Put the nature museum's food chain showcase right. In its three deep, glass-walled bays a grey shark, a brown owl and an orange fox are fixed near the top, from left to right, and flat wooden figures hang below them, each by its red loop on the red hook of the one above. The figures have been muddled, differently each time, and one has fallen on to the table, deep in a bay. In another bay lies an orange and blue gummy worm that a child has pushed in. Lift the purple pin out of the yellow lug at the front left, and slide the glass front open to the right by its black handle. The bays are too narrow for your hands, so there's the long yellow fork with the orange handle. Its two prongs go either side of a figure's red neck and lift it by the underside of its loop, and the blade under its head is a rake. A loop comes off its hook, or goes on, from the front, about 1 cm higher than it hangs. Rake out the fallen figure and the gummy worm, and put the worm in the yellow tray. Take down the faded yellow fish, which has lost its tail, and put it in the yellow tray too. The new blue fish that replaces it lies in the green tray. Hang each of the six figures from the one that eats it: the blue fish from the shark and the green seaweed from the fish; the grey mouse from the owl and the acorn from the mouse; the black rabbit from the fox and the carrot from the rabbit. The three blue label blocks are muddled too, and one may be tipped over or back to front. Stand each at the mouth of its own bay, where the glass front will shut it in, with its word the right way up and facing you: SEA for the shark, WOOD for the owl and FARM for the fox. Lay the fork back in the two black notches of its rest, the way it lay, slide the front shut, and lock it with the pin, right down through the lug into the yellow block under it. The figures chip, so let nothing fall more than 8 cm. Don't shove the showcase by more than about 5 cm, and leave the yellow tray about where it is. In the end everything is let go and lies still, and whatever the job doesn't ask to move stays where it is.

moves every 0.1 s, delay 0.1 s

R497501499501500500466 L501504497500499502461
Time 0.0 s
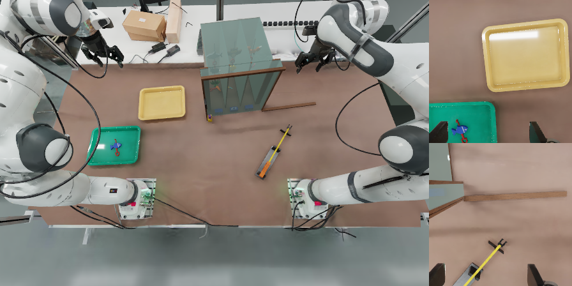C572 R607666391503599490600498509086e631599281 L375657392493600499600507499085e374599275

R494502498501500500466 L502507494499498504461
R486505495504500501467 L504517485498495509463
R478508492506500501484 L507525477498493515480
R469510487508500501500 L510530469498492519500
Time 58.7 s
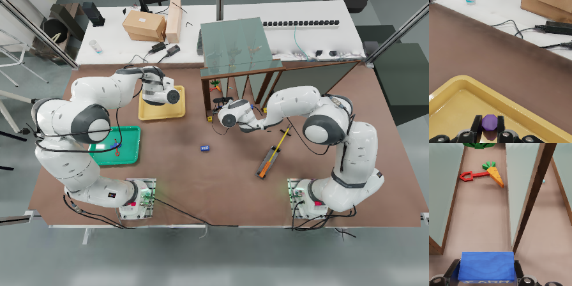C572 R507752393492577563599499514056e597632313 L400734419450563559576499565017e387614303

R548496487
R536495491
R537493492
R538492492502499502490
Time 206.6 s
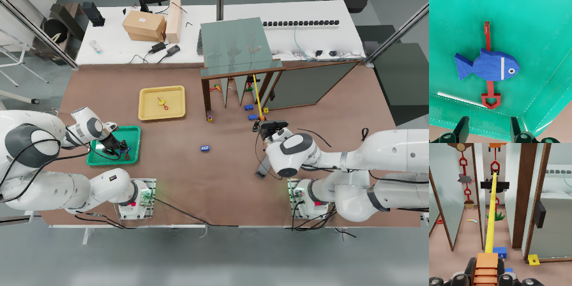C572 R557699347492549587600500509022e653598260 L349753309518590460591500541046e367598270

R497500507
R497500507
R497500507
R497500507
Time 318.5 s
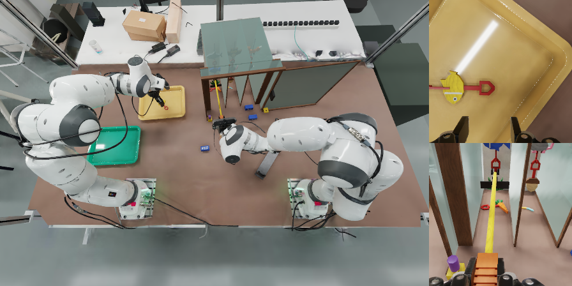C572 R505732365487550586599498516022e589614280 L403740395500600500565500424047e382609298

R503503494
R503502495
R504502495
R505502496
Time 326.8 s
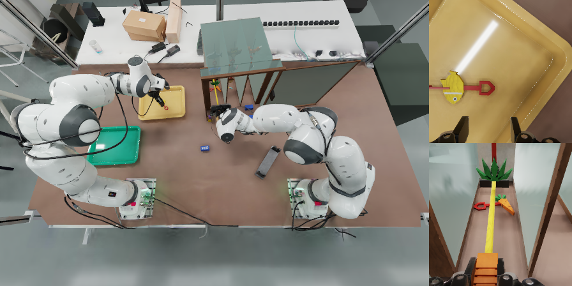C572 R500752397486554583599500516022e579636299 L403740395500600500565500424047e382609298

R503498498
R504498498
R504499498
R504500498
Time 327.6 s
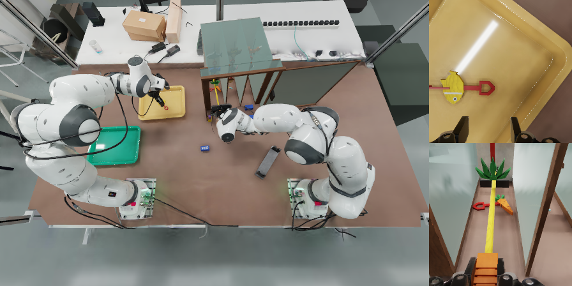C572 R501751396487554583599500516022e579635299 L403740395500600500565500424047e382609298

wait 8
R500503500
R500505499499501501490
R500508498
R500511497
R502509495
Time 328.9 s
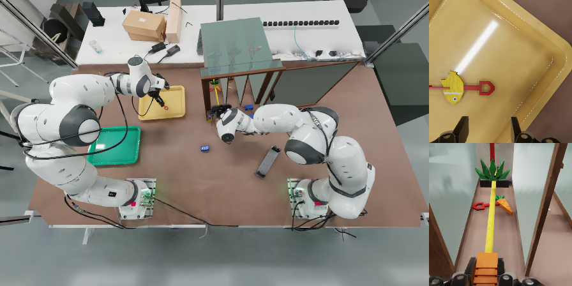C572 R501751396487554583599500516022e579635299 L403740395500600500565500424047e382609298

R503507493
R503506490
R504504486
R505502477
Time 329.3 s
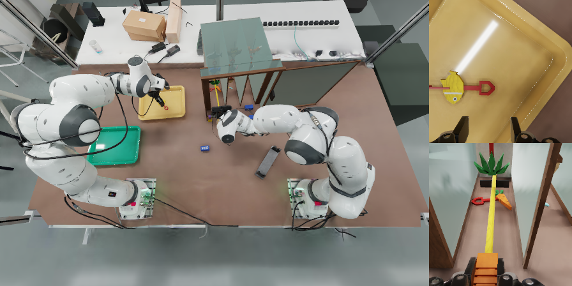C572 R502753393488555583599499515022e579635298 L403740395500600500565500424047e382609298

R506500470
R507498461
R509497456
R510496453
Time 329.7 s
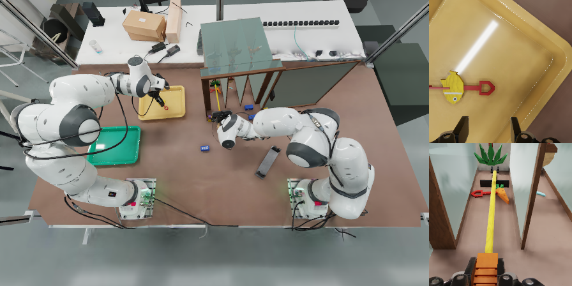C572 R503755386488555583599499514022e579632295 L403740395500600500565500424047e382609298

R512496452501501502490
R513497452500501503490
R514497453500502503490
R514497454500502503490
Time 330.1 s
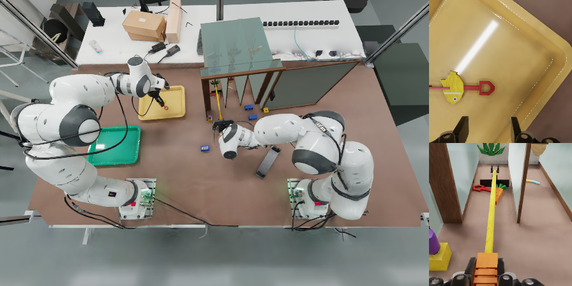C572 R505755371488555583599500514022e580627289 L403740395500600500565500424047e382609298

R514497454e509482486
R513497454e509483487
R512496454
R512496455
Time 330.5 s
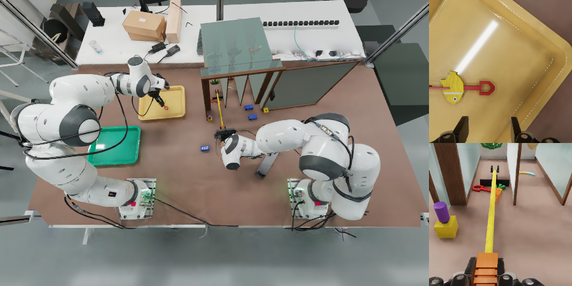C572 R508755357487554583599500515022e581623285 L403740395500600500565500424047e382609298

R513496456499503501490
R514496455499503501490
R513497454499503502490
R516497454499503502490
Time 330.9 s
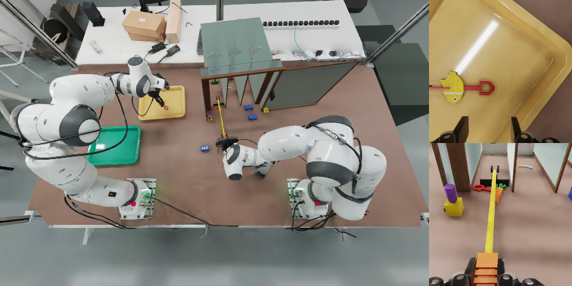C572 R510756343487555583599500515022e582620281 L403740395500600500565500424047e382609298

R518497455499503502490
R520497456499503502490
R521496457499503502490
R522496457499503502490
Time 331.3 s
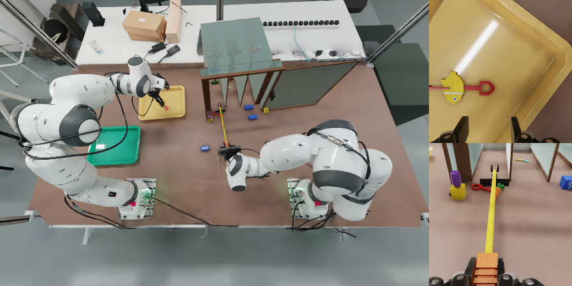C572 R514756330487555583599500516022e583618276 L403740395500600500565500424047e382609298

R522496457499502502490
R522495456e511488487
R522495457499501502490e512488487
R522495457499500502490
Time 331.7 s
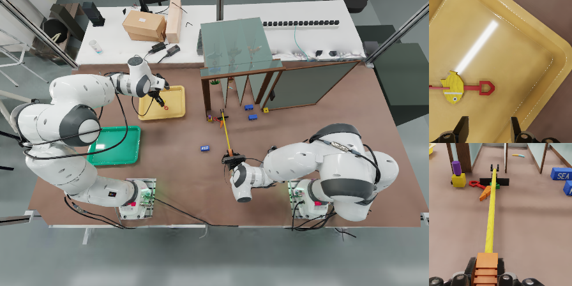C572 R519756316486555583599499517022e585615271 L403740395500600500565500424047e382609298

R523496459
R523495459499500502490
R522495457
R521495456499500503490
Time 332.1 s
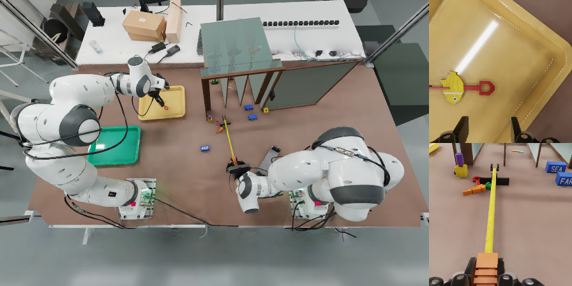C572 R525756304484555582598499520022e586613267 L403740395500600500565500424047e382609298

R521494456499500503490
R520494456499499503490
R520494457
R514481467499500502490
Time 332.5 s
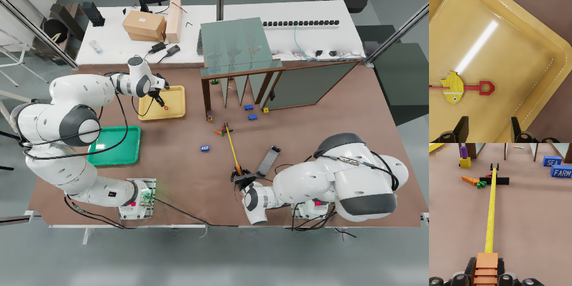C572 R531756289481555581597499524022e589611262 L403740395500600500565500424047e382609298

R508469476500500502490
R504455487500503502490
R502446494501504502490
R509445498500510502490
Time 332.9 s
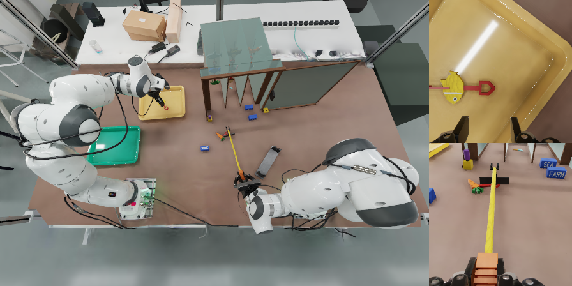C572 R533750284480555582597499524022e594607258 L403740395500600500565500424047e382609298

R518448500500515502490
R527454500499521501490
R530458500498524501490
R532462499498525501490
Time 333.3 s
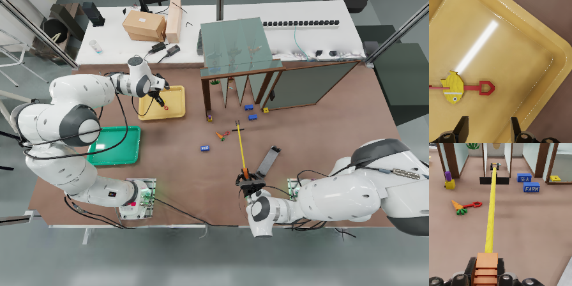C572 R539736285494553585600500507022e605602255 L403740395500600500565500424047e382609298

R531464499497525501490
R517475497497517501490
R502486495497508501490
R494495494497503501490
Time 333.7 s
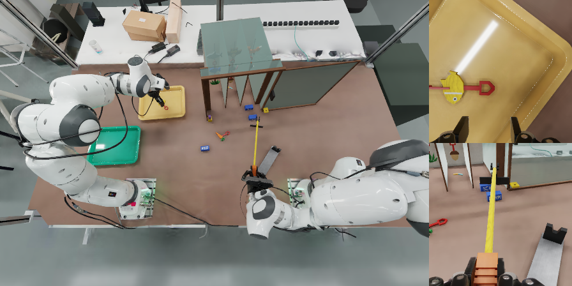C572 R549726287512552584599500486022e613599253 L403740395500600500565500424047e382609298

R494499493497502501490
R494500493497502501490
R494500493497502501490
R494500493497502501490
R494500493497502501490
R493499494497502501490
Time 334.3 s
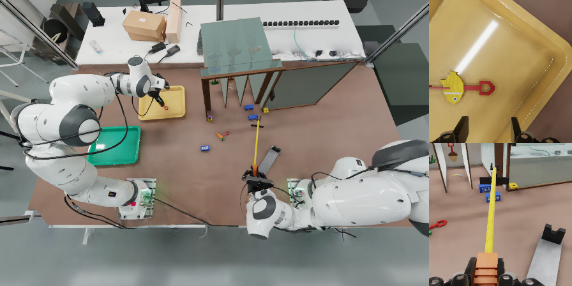C572 R549726287513553584599500485022e614599253 L403740395500600500565500424047e382609298

R493499495
R495500496
R497501498
R500502499
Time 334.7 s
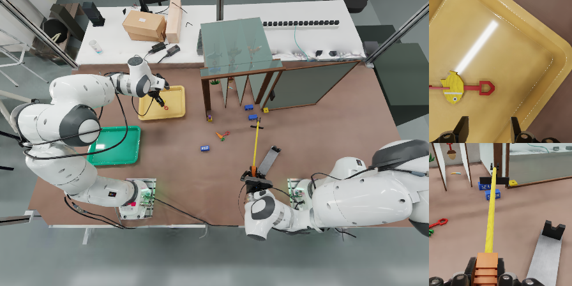C572 R547725285513554583599501483022e614599253 L403740395500600500565500424047e382609298

R500502500
R501502500
R501502500
R501502500
R501502500
R501502501 L505498496
R501502501 L510497492500501500500
R501502501 L521493483
L530490474500502500500
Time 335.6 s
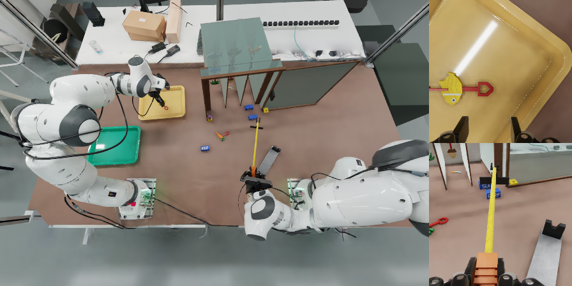C572 R547726285513555583599501484022e614599253 L404740395500600500564500424047e382609297

L530488470
L532485464500501501500
L532484462
L533483459500500502500
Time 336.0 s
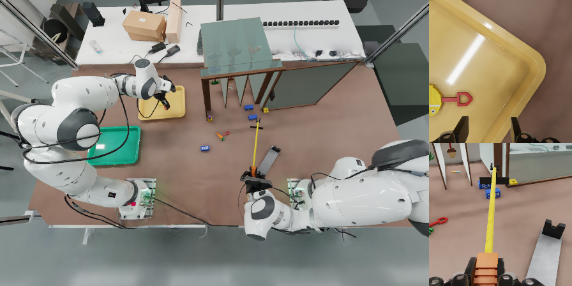C572 R547726285513555582599501483022e614599253 L415738390501600500562499421047e384608295

L522486467
L522486466500500502500
L522487466
L527486463500500502500
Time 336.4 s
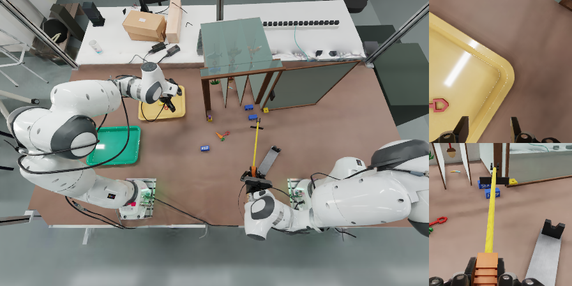C572 R547726285514555582599500483022e614599253 L424735382501600500560499420047e386605290

L520488469
L522488468500500502500
L524488467501500503500
L528488464501500503500
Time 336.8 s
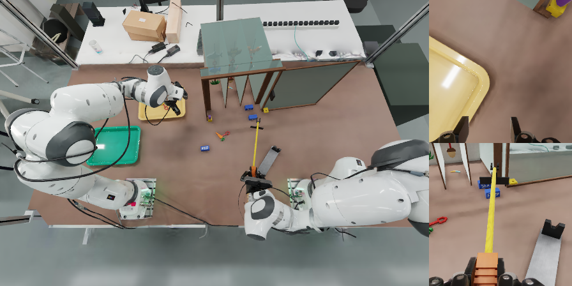C572 R547726285514555582599500483022e614599253 L433733375501600500558499419047e387604286

L521489470
L521489470501500503500
L522490471501501503500
L527490469
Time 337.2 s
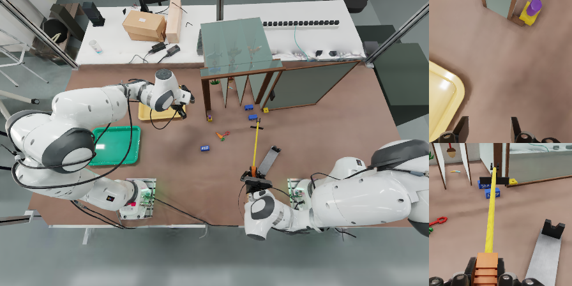C572 R547726285514555582599500483022e614599253 L443732368501600500557499418047e389603283

L519491475
L521492475501500503500
L524492476501501503500
L530492474501501503500
